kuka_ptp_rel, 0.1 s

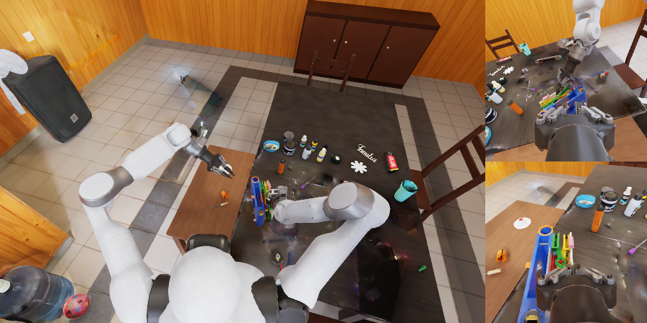R joints -98 -60 36 125 146 17 15, 521 -227 108, 70 8 -71, 11 -99 0, 4. L joints -51 -57 80 -71 -66 -3 73, 509 -29 289, -22 -73 -65, -89 43 -17, 17. Camera -119 -62 1162, 63 -1 -77, 1 -100 2

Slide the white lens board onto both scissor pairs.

R: PTP_REL {A1 0.00, A2 -0.01, A3 0.03, A4 0.08, A5 0.13, A6 0.10, A7 0.17}
R: GRIP(19.0)
L: GRIP(17.6)
